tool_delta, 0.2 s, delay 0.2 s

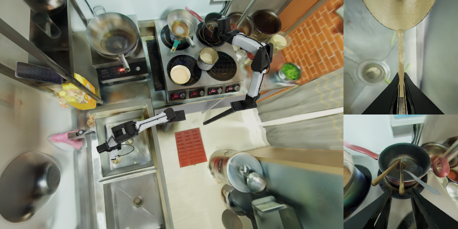R 428 787 858, 9 57 82, 99 -1 -10, 41. L -370 1189 -26, -13 97 -20, -97 -17 -18, 11. Camera 1288, 9 97 23, 100 -9 0

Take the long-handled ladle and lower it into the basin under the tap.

R491500531498499500499 L490486552501499500489
